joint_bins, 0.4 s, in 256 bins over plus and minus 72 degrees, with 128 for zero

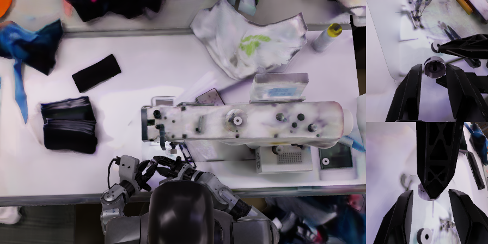R joints -9 -18 48 -18 -51 1 29, 163 84 52, 35 83 -44, 72 6 69, 35. L joints 22 7 13 -54 -11 65 -41, 160 102 54, 60 -55 -58, -34 -84 43, 24. Camera 125 8 1104, 15 0 -99, 0 -100 0

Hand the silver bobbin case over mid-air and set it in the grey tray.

127 130 129 131 128 129 128 37 128 128 128 128 128 128 128 38
